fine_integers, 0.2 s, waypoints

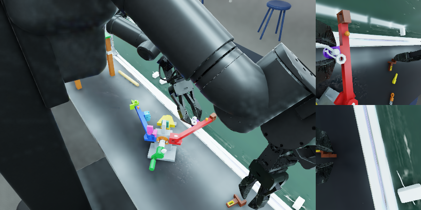R 246 -471 29, -20 3 -98, -19 -98 1, 21. L 296 -159 78, -3 -72 -69, -100 7 -2, 25. Camera -169 -601 717, 42 62 -66, 83 -56 0
24584,-47131,2853,-31022,3067,3243,2134,29615,-15930,7828,16761,-18117,7409,2498

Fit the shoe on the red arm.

24569,-47007,2430,-31018,3072,3244,2070,29621,-15926,7824,16762,-18123,7401,0
